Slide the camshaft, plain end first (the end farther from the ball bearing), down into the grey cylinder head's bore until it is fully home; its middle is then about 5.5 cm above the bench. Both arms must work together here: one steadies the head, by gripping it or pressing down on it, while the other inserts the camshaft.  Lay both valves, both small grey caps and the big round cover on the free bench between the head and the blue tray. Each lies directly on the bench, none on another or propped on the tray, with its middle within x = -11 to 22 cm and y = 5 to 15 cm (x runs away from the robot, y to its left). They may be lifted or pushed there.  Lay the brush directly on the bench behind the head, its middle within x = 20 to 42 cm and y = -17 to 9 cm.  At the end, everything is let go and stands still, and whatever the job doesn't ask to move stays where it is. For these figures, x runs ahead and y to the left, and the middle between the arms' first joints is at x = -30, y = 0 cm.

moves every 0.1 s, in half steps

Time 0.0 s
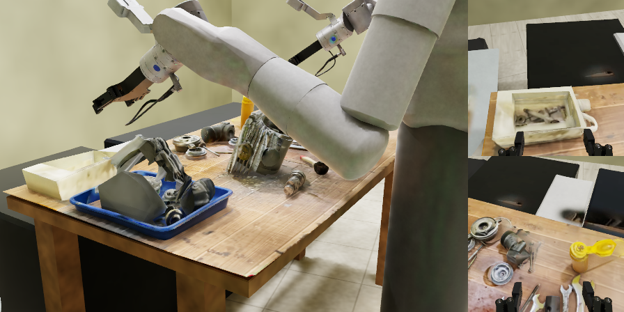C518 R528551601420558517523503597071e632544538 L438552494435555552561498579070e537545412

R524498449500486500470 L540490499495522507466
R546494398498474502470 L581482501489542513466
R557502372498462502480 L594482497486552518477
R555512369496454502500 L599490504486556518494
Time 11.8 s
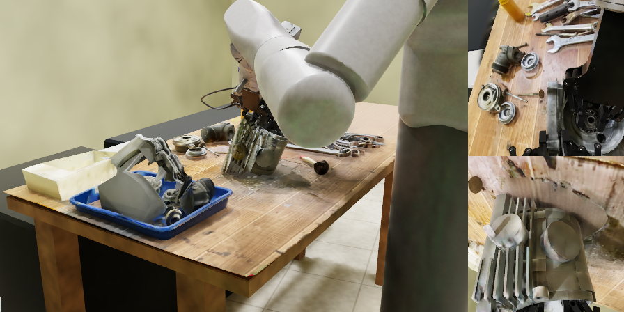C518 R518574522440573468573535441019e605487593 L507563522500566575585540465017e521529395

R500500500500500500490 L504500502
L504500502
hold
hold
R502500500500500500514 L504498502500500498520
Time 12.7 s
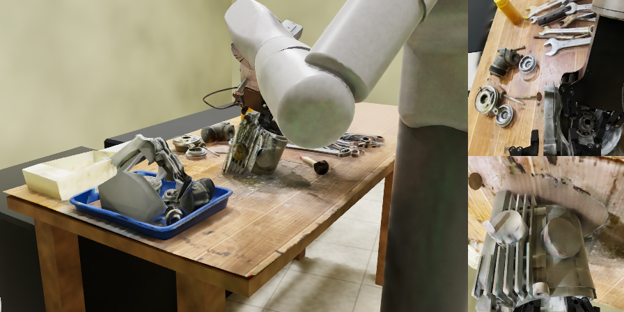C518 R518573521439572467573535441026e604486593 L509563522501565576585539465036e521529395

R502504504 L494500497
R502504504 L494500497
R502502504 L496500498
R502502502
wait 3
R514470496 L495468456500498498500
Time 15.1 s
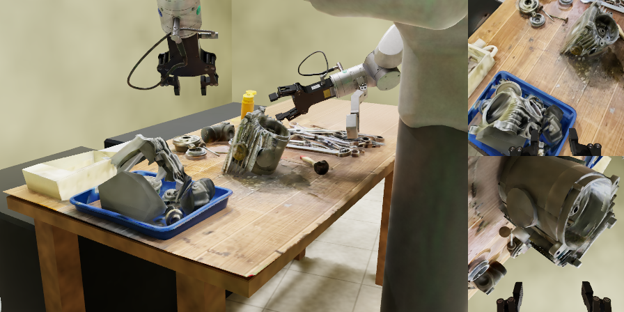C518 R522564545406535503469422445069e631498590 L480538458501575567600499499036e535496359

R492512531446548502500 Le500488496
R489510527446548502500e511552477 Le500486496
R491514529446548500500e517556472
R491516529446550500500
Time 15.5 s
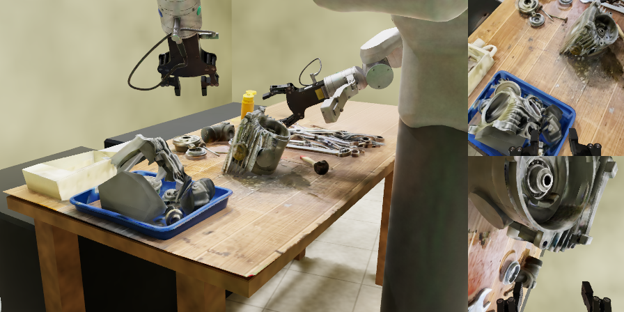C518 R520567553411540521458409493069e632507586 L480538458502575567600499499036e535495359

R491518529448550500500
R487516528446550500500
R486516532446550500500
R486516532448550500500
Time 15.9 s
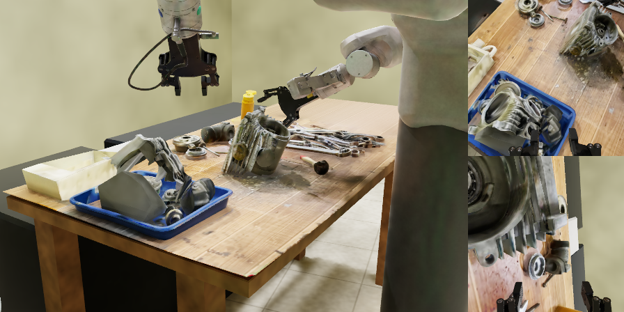C518 R518571560421552534464417542069e633518578 L480538458502574567600499499036e535495359

R486518532448552500500
R483518530448552500500e495578424
R483518528447554498500e486578415
R485522526445554498500
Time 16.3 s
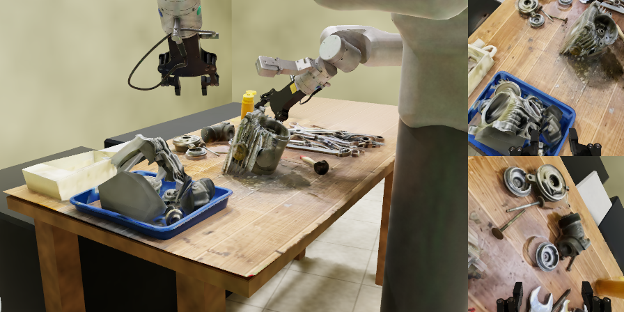C518 R515575566436567539486440579069e631531566 L480538458502574567600499499036e535494359

R481518524448554500500 Le500488498
R481518526448556500500 Le500486498
R479516527449556498500 L500504498
R476512535445560498500e430510486
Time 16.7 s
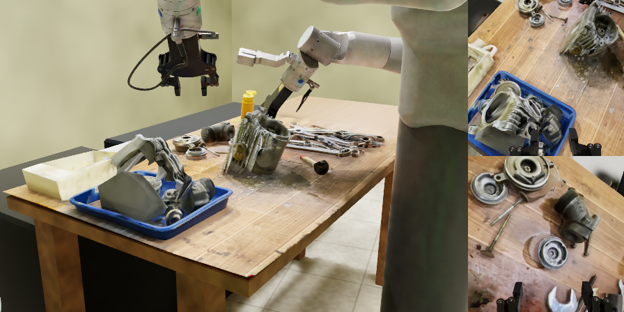C518 R513580570449579533516471594069e623537559 L480538458502575567600499499036e535493359

R472512536441566499500e425522459
R471516528450558502500e432522454
R472520515462542502500
R485514506480518500500
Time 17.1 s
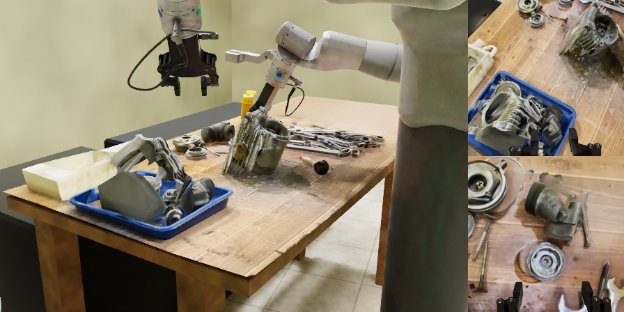C518 R509584575459588524548498588069e612540552 L480538458502574567600499499036e535493359

R492502501494504501500e492500499
R496496498
hold
hold
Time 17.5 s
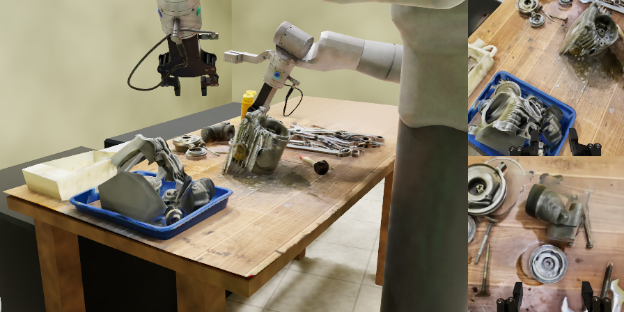C518 R508584575459588523548500588069e611540552 L480538458502574567600499499036e535493359

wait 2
R483526506
R467556512
R474558515
R482540514e486480534
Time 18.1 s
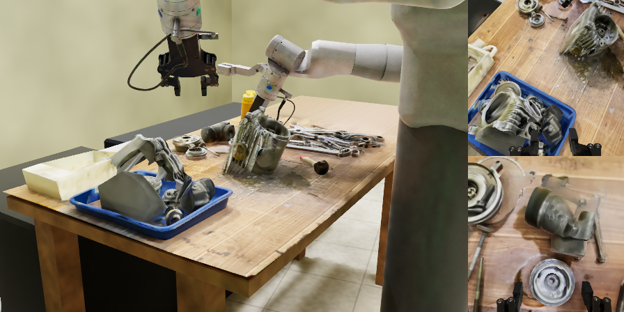C518 R503593576459588522548501588069e608538556 L480538458502574567600499499036e535493359

R487524510e492480533
R493516513
R497508506500500500470
R500504502500500500470
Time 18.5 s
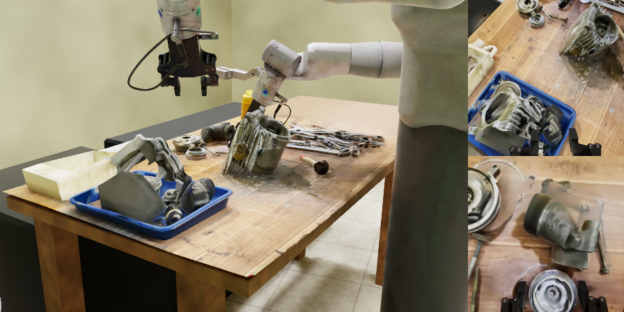C518 R501595577458588522548501588057e607536559 L480538458502574567600499499036e535493359

R504506500500500500480
R504506500500500500486
R506506499500500498486
R506506499500500498486
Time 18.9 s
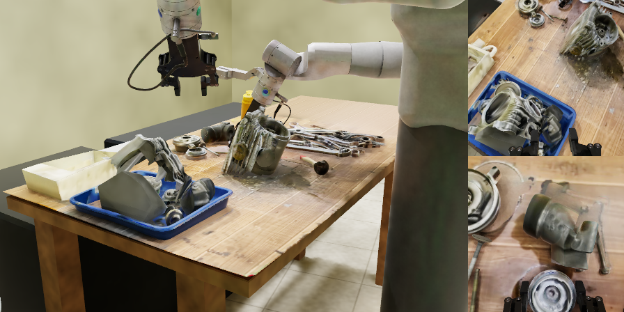C518 R501594578458588523548501587054e606536559 L480538458502574567600499499036e535493359

R504506500
R504504500
R504504500
R504504500
R504504500
R504504500
R504504500
R504504500
R499484494
R497462488498496498490
R473428463494488501490
R457406445492482503490
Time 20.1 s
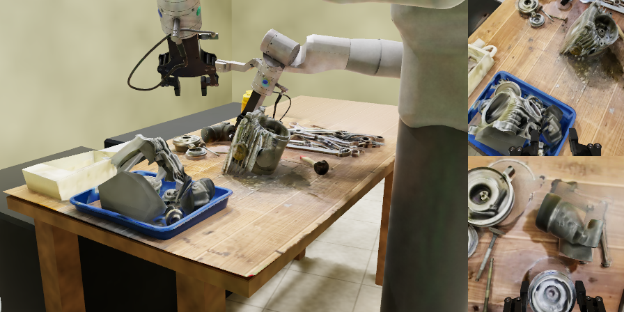C518 R500587573460590518544501590054e604535559 L480538458502574567600499499036e535493359

R444398418488476503490e449480508
R445404406486472504490e443466525
R448414403490470503490
R454424401490470501490
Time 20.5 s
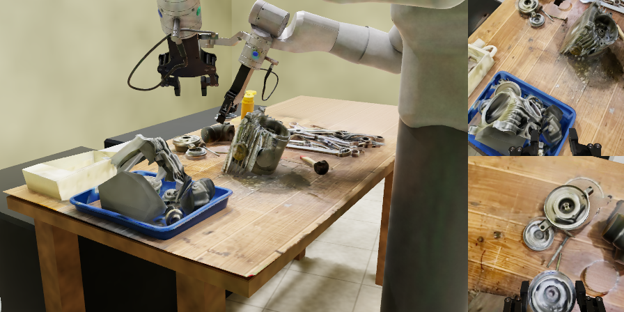C518 R491571553459591500525512596054e594531560 L480538458502574567600499499036e535493359

R462436382488468501490e446458518
R468442385492470503490
R480456382492474503490
R485464369490476503490e455472495
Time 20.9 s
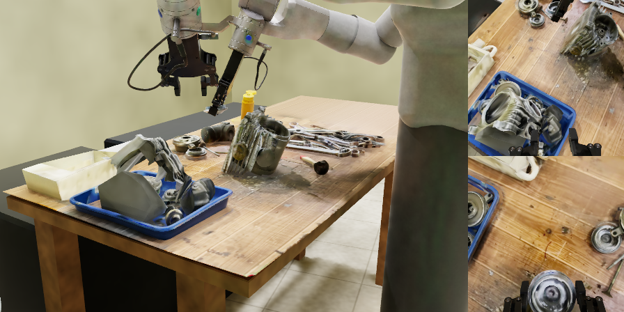C518 R487562528460591484506519598054e584526560 L480538458502574567600499499036e535493359

R498480365492478503490e463476496
R507488370498482502490
R525506368500488504490
R535520369501492506490e489512471
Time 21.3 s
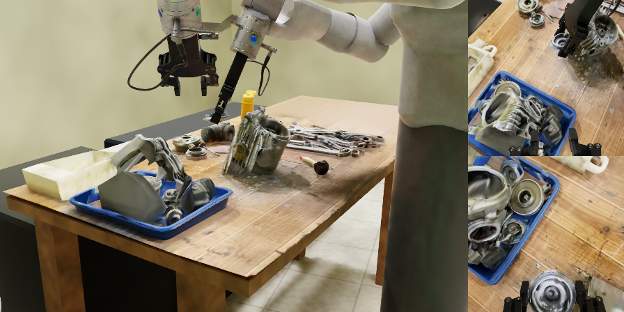C518 R490562503461590480496521598054e580525556 L480538458502574567600499499036e535493359

R557548387505502505490e507520477
R568564411513510507490
R584582440517516504490
R592594463517520504490e524516499
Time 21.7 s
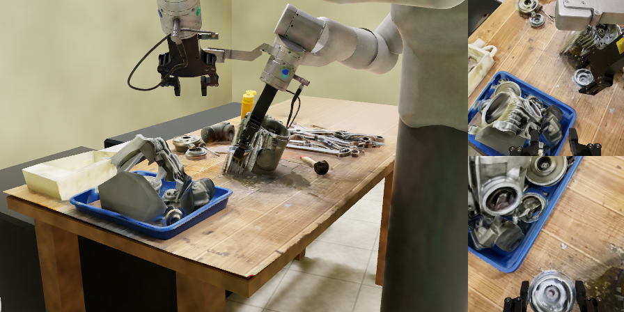C518 R503576488455589493506511599054e584531551 L480538458502574567600499499036e535493359

R582592496514518502490e522504520
R562580529519512504490
R540558530510510503490
R532544518506506499490
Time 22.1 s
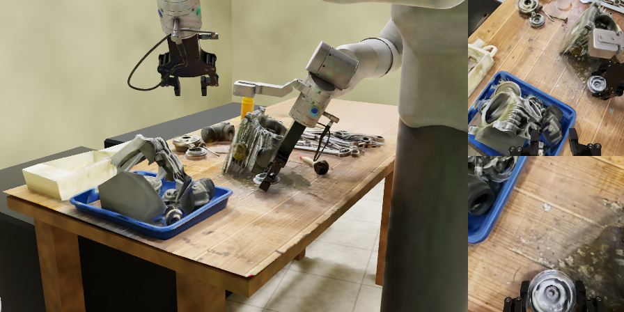C518 R514591492453588506514501599054e589532554 L480538458502574567600499499036e535493359

R514526514
R509520507
R502510504500502500514
R500504502500502500513
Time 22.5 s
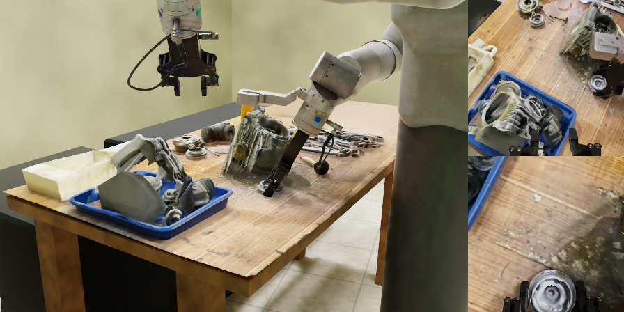C518 R516595493454588507516500599060e591533555 L480538458502574567600499499036e535493359

R498498500500500502510e491492507
Re491492507
R498498498
hold
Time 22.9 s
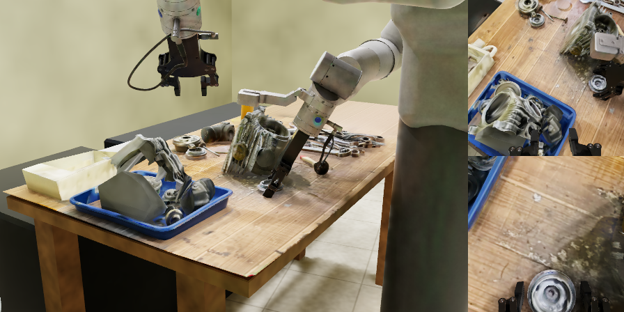C518 R516595493453588507516500599065e589532555 L480538458502574567600499499036e535493359

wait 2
R495474489496500500500
R493450479492498501500
R469422459484494502460
R448406448480488502460e433446514
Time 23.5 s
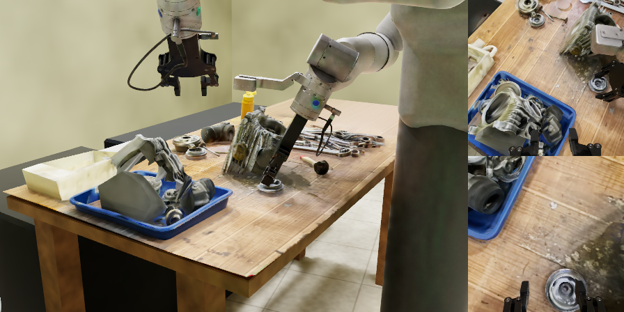C518 R514585487455589498513509599044e585528557 L480538458502574567600499499036e535493359

R424398457472484503466e434436524
R410394474471480507485
R408406521472484503495
R413416550472486499500
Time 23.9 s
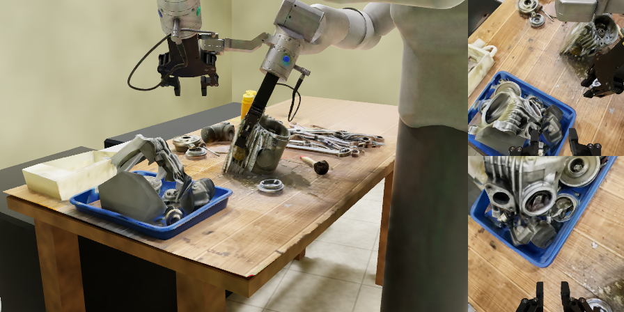C518 R499566482457585471498531595020e577518563 L480538458502574567600499499036e535493359

R425438595477496497500
R439456618483502496500
R461480633491512495500
R478492638497518492500
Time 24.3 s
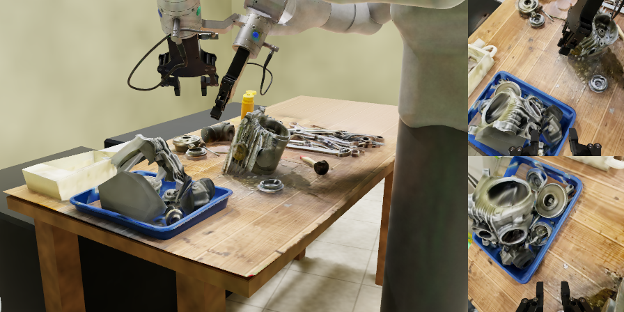C518 R489558504459583462502542591020e581510573 L480538458502574567600499499036e535493359

R496508633501520492500
R504516634505524491500
R519530629507528491500e553508526
R527538626509532493500e557516521
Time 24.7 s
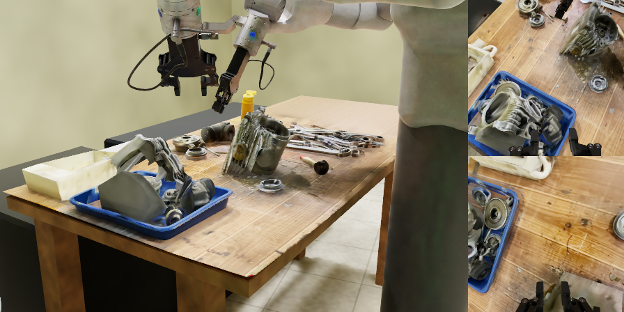C518 R490561530458586473520538590020e590509579 L480538458502574567600499499036e535493359

R539554612509534491500
R547560607511534491500
R551568591509532493500
R551572577509530493500
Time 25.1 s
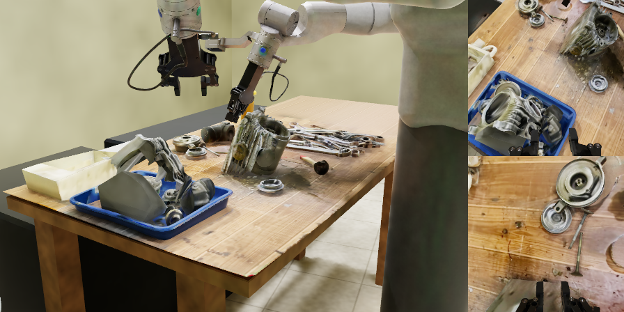C518 R498573550457590489542531585020e601511582 L480538458502574567600499499036e535493359

R537568544505520493500
R523556521504510496500e519526490
R511532507e511520491
R506514497
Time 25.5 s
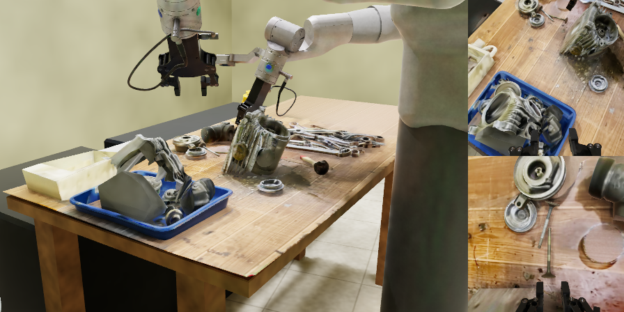C518 R502582555459591494549528583020e604515581 L480538458502574567600499499036e535493359

R502502496
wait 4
R485530496
R471560493
R477562491
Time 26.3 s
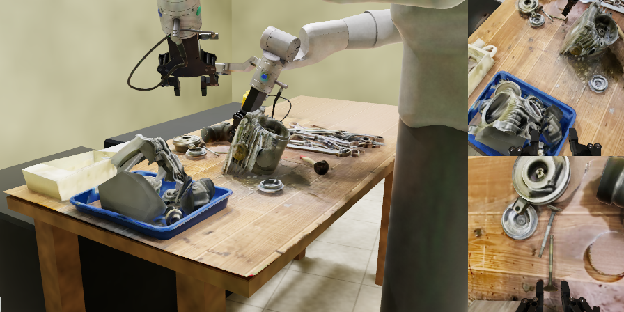C518 R498589555458591494549528583020e602517579 L480538458502574567600499499036e535493359

R485546492
R488528497
R492520497
R496514498500500500480
